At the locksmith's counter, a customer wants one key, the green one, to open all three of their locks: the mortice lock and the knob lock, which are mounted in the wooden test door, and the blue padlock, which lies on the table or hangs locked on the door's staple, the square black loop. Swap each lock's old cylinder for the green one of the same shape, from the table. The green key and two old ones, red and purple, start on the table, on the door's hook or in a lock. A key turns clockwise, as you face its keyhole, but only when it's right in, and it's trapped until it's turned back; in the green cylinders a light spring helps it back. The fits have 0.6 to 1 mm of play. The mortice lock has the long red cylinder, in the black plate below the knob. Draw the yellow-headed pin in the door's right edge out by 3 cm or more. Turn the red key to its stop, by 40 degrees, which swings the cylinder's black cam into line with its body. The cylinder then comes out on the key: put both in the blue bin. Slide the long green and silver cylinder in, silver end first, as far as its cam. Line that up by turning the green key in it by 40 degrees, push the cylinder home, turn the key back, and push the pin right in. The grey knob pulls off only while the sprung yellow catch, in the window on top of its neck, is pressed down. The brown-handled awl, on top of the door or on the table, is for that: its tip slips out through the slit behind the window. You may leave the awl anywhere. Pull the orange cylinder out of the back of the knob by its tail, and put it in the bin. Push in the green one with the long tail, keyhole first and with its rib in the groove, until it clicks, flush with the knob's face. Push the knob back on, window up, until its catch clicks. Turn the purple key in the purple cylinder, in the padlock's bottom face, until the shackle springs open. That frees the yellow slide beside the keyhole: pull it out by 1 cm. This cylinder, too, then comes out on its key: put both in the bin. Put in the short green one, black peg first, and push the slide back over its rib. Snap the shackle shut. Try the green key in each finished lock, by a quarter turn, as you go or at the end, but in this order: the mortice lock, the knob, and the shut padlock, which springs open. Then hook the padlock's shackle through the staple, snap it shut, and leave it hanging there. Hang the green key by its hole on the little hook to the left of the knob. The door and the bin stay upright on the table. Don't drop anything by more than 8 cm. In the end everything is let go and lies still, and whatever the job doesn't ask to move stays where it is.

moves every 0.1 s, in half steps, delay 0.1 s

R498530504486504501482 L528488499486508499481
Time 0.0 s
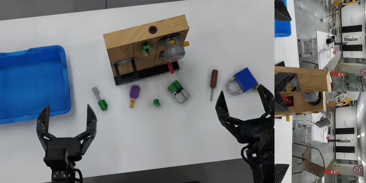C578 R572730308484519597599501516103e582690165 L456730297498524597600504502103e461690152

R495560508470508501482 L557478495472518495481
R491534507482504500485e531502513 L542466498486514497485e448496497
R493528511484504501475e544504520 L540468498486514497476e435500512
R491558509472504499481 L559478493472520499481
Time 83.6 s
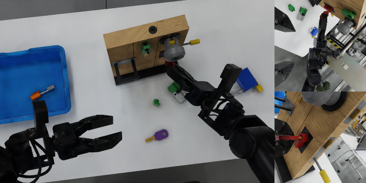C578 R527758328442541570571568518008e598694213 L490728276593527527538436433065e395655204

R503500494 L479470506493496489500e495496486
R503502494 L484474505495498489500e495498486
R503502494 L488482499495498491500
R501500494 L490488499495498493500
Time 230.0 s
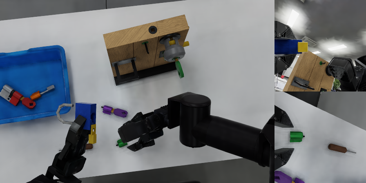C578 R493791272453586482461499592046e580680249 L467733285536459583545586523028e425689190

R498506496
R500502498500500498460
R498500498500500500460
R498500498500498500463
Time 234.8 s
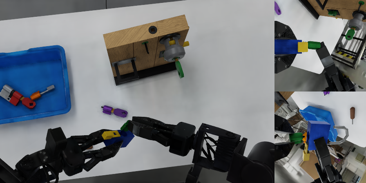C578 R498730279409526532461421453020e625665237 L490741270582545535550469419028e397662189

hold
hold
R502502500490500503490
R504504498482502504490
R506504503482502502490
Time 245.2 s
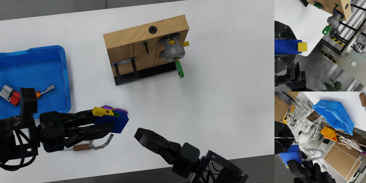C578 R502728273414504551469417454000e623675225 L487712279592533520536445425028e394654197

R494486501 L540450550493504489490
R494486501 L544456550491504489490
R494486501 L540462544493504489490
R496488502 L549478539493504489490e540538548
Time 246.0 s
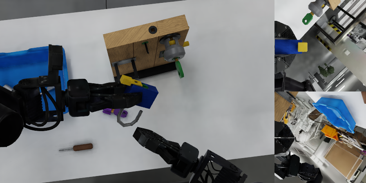C578 R501726273414503551470417454000e623676224 L505702294597521510522431431028e407667215

L565530518489506491490
R492492517 L539516512492504495490
R485486535 L514502503
R495480538 L500500502
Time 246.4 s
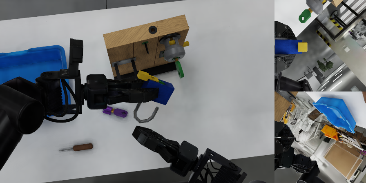C578 R500725275414503550470417454000e623675224 L515706297598517506517427434028e415671222

R505480529
R514484523
R515482530 L498504500
R517482530 L498504500
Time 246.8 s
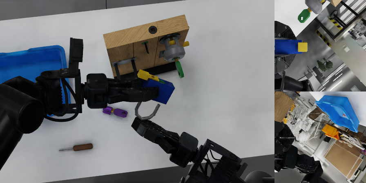C578 R501722280413503550471416454000e624673227 L515706297598517506517427434028e415671222

R517480530 L498504500
R512488521
R507494513
R505496511
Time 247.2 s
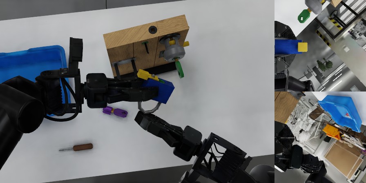C578 R502720283413503550471416454000e625671228 L515706298598517506517427434028e415671222

R500502502
R496506496
R495508491
R493508487
R493508487
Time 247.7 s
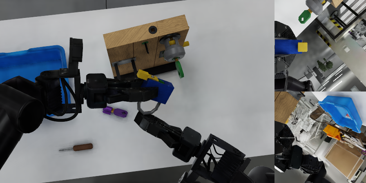C578 R502720283414502551470417453000e624672227 L514707297598518506517427434028e415671222

R491510485
R491512483
R495512486
R497510490
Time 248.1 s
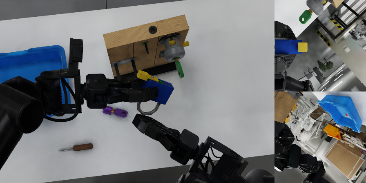C578 R501721281414502551470417453000e623673227 L514707297598518506517427434028e415671222

R499508494
R499506494
R499506494
R499506494
R499504494
R500502496
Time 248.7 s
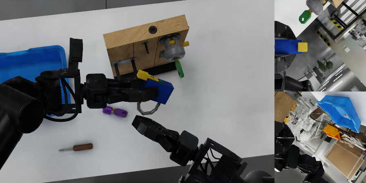C578 R501722280414502551470417453000e623674227 L514707297598518506517427434028e415671222

hold
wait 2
R529504495493502505521
R559510491489502511521
R569516492489504509518
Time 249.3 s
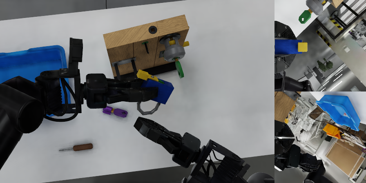C578 R504722279414501551473414456009e625673225 L514707297598518506517427434028e415671222

R568514500487504509529
R572512507485504511524
R557510509489504507517
R548510524489502509510
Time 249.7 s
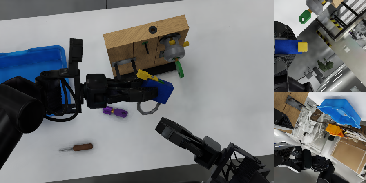C578 R518725279415499553479409465039e631668222 L514707297598518506517427434028e415671222

R551510541487502513506
R544506542491504507500
R534502549491502507500
R531502559489502511500
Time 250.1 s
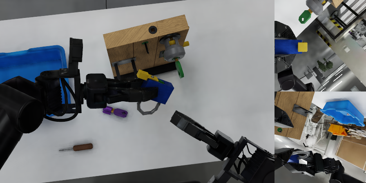C578 R526727285416498554486405474046e632665223 L514707297598518506517427434028e415671222

R534500567493504509500
R528500565491502511500
R528502567489502511500
R528500567493502509500e487508515
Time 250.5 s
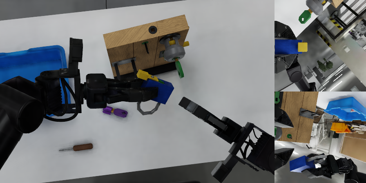C578 R533728296417496556493402483046e631665226 L514707297598518506517427434028e415671222

R518498544497502506500e491508505
R515498535495502506500
R513502529493500505500
R515498535495502506500
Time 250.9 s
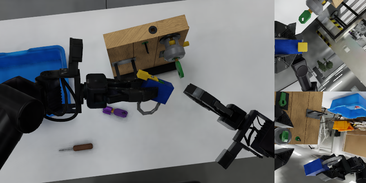C578 R536729304418495557498401487046e629666228 L514707297598518506517427434028e415671222

R511496531
R508496523498500504500
R508496521
R506496519498502504500
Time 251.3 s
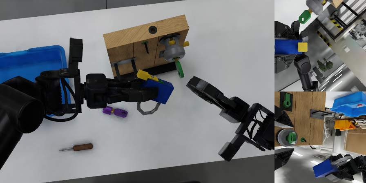C578 R539729309418494557500401490046e627667230 L514707297598518506517427434028e415671222

R506496519
R505496516498500504500
R505494516
R503494512
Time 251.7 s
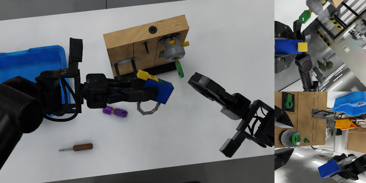C578 R540730311418494558502400492046e626667231 L514707297598518506517427434028e415671222

R501494508
R499496506
R500496504
R500494504
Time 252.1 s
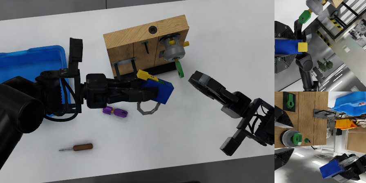C578 R540730312419494558502400492046e626668232 L514707297598518506517427434028e415671222

R500496504
hold
hold
hold
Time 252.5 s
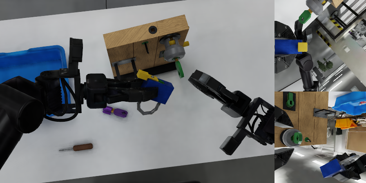C578 R540729313419493558502400492046e625668232 L514707297598518506517427434028e415671222

R478498516502496500500
R459496532502492498500
R457494530502494498500
R470494523
R485500509
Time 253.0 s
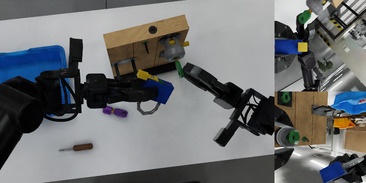C578 R534728318417493555502400491046e622669236 L514707297598518506517427434028e415671222

R494500501
R500502500500500500460
R500502500500500500460
R500502500500500500463
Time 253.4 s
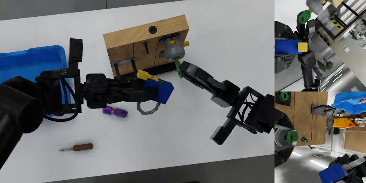C578 R532728319417493555502400491034e621670237 L514707297598518506517427434028e415671222

R500502498500500500472
R500502498500500500472
R500502500500500500472
R503500484494502499490 L491518491512492505490
R505498468490506497490 L482536482525482510490
R510498455490506499490 L475552468525478512490
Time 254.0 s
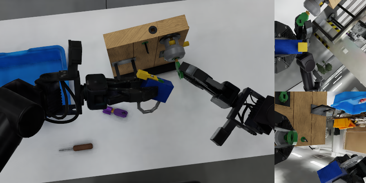C578 R532728317417495556502400493030e622669236 L514708298597519512522432430028e413672218

R511498451490504499490 L475554464523480512490
R505504450486500501490 L477552464525480514490
R498504452481496506490 L477550466525478514490
R488510461473492510490 L477550464523480512490
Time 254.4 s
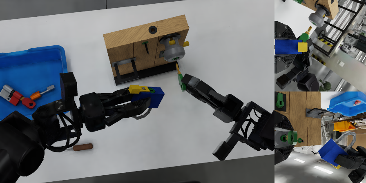C578 R533728308418499558502400502030e628666230 L509717294592523532540451422028e408674203

R483512470467490509490 L477552464523480514490
R478510476467488511490 L479552464523480514490
R480508480467490511490 L481552462523480514490
R478510480467490509490 L481552464523480516490
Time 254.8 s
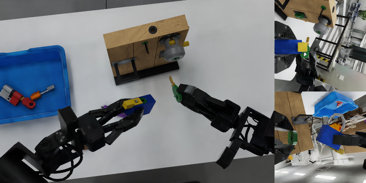C578 R530730301414506551509404526030e629665231 L504725289583524551556472422028e407675191

R476508478467490511490 L479554466523478516490
R476508478467490509490 L481552466523478516490e525522450
R476510478467490509490 L481552464521480516490
R478508480467490509490e484518503 L479550468521478516490
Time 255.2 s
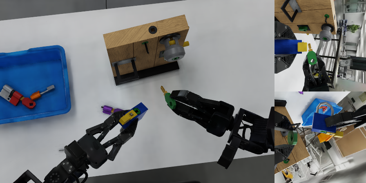C578 R525732296410511542513415550030e626666233 L499734284571522567570495429028e410678182

R476510478465490507490e484518501 L478550472522478518490
R478510480465492509490 L481548470522478518490
R476510476465492509490 L481546470520478518490
R476512476465492505490 L481546470520478518490
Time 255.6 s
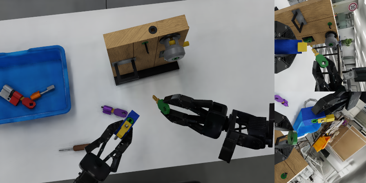C578 R520734292407515532514432572030e623669234 L495742279556517581579517442028e417683176

R476510476465490505490 L480546474520476518490
R476508476465490505490 L480548474520476520490
R476510476463492505490 L482544474520476520490
R476510476464492503490 L480544474520476520490
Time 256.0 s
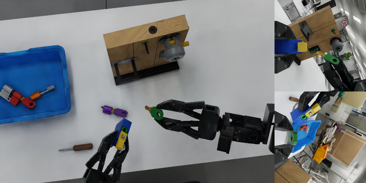C578 R515736287404519522511454588030e620671235 L490751274539509592584538461028e426688172

R476510476466492503490 L482544474520478520490
R474508476466492503490 L480544476518478520490
R474510474464492501490 L482540480520476520490
R474508476464492501490 L493524489511486511490
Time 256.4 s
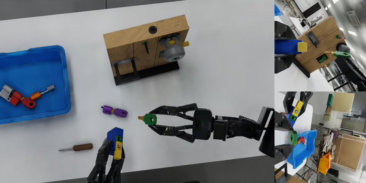C578 R510738282403522511506479598030e618672236 L485759268522499598582555482028e437693173

R474506476464492501490e492508497 L504508500
R472508475464492501490e492508499
R474506478464494501490
R474508476464494499490
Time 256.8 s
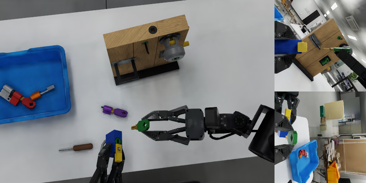C578 R505740277403523499501507600030e616674237 L485761267518497598581557486028e441695175

R474506476466492499490
R483502484480494500490
R486508495
R490516497
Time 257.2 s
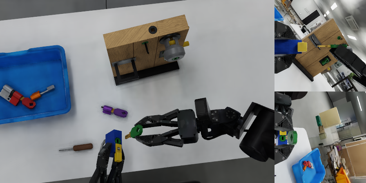C578 R501741274403522491497526597030e614674238 L485761267518497598581557487028e441695175

R489516493
R495510493
R495508493
R492512495
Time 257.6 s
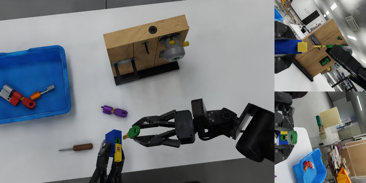C578 R499743273403522491497526597030e612676238 L485761268518497598581557487028e441695175

R491514493
R491514493
R495510493
R498504496
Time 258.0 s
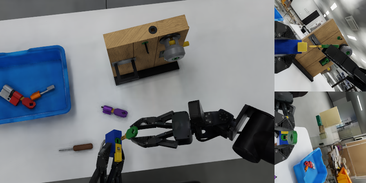C578 R498746273403522491497526597030e610677238 L485761267518497598581557487028e441695175

hold
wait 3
R496506498
R492512497
R490512495500498500490
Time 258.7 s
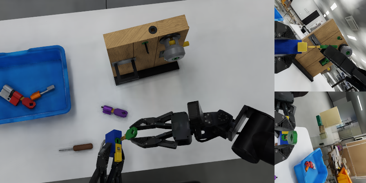C578 R497747273403523491497526597030e609678238 L485761267518497598581557487028e441695175

R490512495
R494508499
R494506497
R496506498
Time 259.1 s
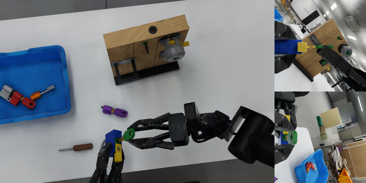C578 R496749272403523490497526597030e606679238 L485761267518497598581557487028e441695175

R494506497
R494506497
R494504497
R496504498
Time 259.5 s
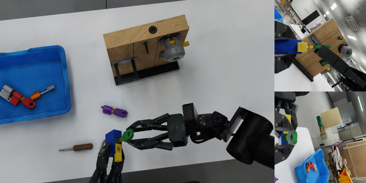C578 R495750271403523490497526597030e605680238 L485761267518497598581557487028e441695175

R498502500
R498502500
hold
hold
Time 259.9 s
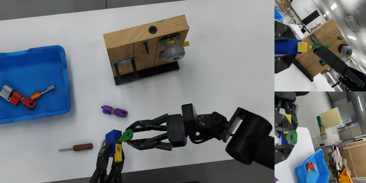C578 R495750271403523490497526597030e604681238 L485761267518497598581557487028e441695175

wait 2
R496504498502500500490
R492510495
R492512495
R492512497
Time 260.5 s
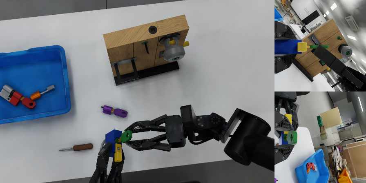C578 R494751271403523491496525597030e603681238 L485761267518497598581557487028e441695175

R492512497
R492512495
R496506498
hold
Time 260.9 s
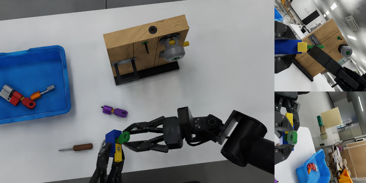C578 R492754270403523491496525597030e601683237 L485761267518497598581557487028e441695175

hold
hold
R498500500492512495490
R498500500483526492490
R502498496477530492490
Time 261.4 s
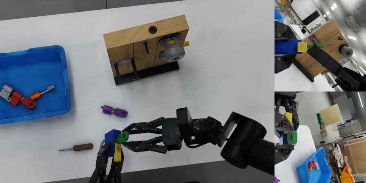C578 R491754270403524496503528596030e603682236 L484761268518497598581558487028e441695175

R502500496477528492490 L504500498
R500500496477528492490 L504500498
R500498498477530490490 L504500498
R500498498477528490490 L504500498
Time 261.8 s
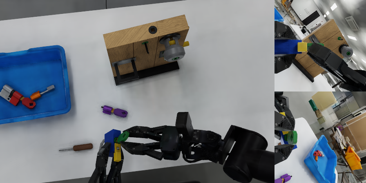C578 R491753270406531512525543587030e611680233 L484761268518497598581558487028e441695175

R500498498477528492490 L504500498
R500498498477530492490
R500498498477530492490
R500496500479528492490
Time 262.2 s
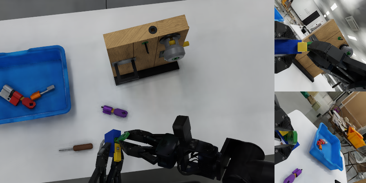C578 R491753270412540526546554570030e614679230 L484761268518497598581558487028e441695175

R500496500479528492490
R498496500477530492490e500512474
R498498500477530492490e497516472
R498498500478530494490
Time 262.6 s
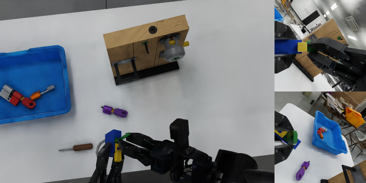C578 R491753270422551536563560549030e615681226 L484761268518497598581558487028e441695175

R498498500478528494490
R498498500477530492490
R498496500477530492490
R498496498478530494490
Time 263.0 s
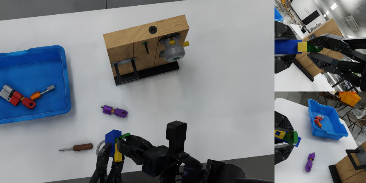C578 R491753270434562543575562524030e612684223 L485761267518497598581558487028e441695175

R498498498478530494490
R498498498477530492490
R496498498477528492490
R496496498476528494490 L496500502
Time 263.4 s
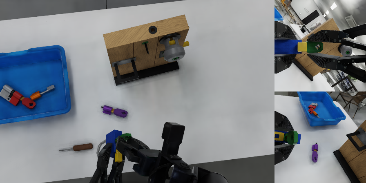C578 R491753270448573545581559497030e606688220 L485761267519497598581557486028e441695175

R496498498476530494490 L496500502
R496498498486518497490 L496500502
R496500498 L496502502
hold
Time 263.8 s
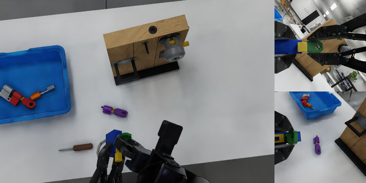C578 R491753270458580543581554477030e600691219 L485761267518497598581557487028e441695175

hold
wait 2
R498500498510486505490
R498500500519474508490 L498500500
R504502500523470508490
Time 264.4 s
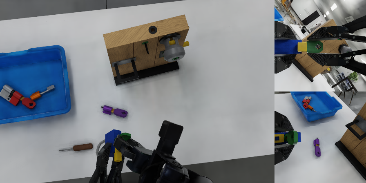C578 R491753270453577544580558484030e602690219 L485761268518497598581557487028e441695175

R502502500523470508490
R504502500523470508490
R504502502523470508490
R502502502523470508490
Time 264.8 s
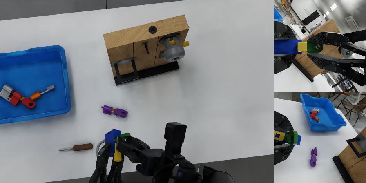C578 R491753270439565544576564512030e610686221 L484761268518497598581558487028e441695175

R502502502523470508490
R504502502523470508490
R504502502523470508490
R502502504523470508490
